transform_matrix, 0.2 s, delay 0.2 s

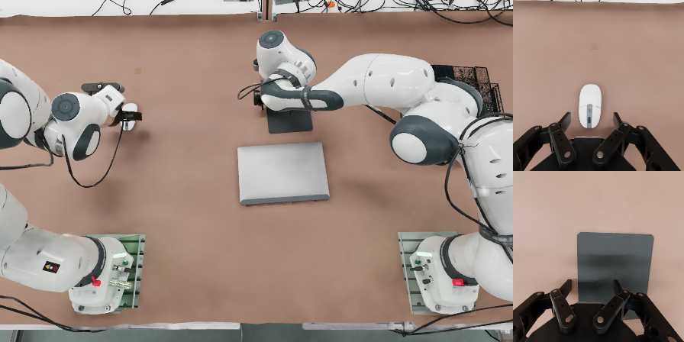R 553 -28 12, 0 -7 -100, 7 -99 7, 88. L 493 512 47, 42 0 -91, -1 -100 0, 88. Camera -48 35 1022, 32 1 -95, -1 -100 -1
right matrix: 0.997 0.074 0.002 0.553 0.074 -0.995 -0.072 -0.028 -0.003 0.072 -0.997 0.012; gripper: 0.088
left matrix: 0.909 -0.010 0.417 0.493 -0.009 -1.000 -0.002 0.512 0.417 -0.002 -0.909 0.047; gripper: 0.088

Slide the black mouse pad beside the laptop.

right matrix: 0.997 0.075 0.002 0.553 0.075 -0.995 -0.070 -0.029 -0.004 0.070 -0.998 0.014
left matrix: 0.898 0.000 0.441 0.500 -0.001 -1.000 0.003 0.519 0.441 -0.004 -0.898 0.049
